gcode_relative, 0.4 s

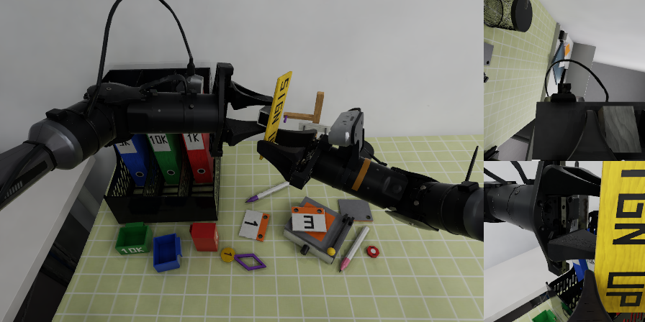R 345 -11 279, 51 86 6, 83 -47 -28, 47. L 364 3 321, 25 -94 -24, 21 -19 96, 37. Camera 23 24 591, 67 4 -74, 0 -100 -5

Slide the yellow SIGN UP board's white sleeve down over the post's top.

T1 G91 G1 X21.7 Y-7.4 Z14.4 A-1.7 B-10.0 C-6.6 S35.8
T2 G91 G1 X-12.1 Y36.1 Z3.2 A1.7 B0.6 C0.7 S37.3
